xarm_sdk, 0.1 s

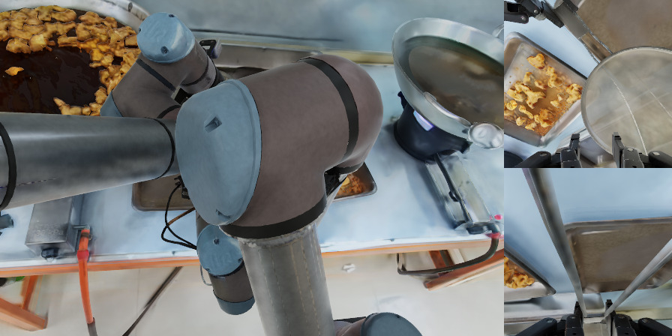R 427 -57 131, 83 -1 -56, 5 100 5, 26. L 547 -96 271, 37 -43 -82, 69 72 -7, 38. Camera -9 6 829, 55 -21 -81, -12 -98 17
right.set_servo_cartesian([427.1, -57.0, 131.2, 175.3, 55.7, 173.3])
right.set_gripper_position(257)
left.set_servo_cartesian([546.7, -95.9, 270.8, -175.4, 34.5, 139.0])
left.set_gripper_position(368)

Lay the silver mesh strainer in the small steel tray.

right.set_servo_cartesian([416.7, -49.9, 125.2, 175.3, 55.6, 173.4])
right.set_gripper_position(3)
left.set_servo_cartesian([554.5, -116.6, 258.8, -175.0, 34.7, 136.9])
left.set_gripper_position(373)
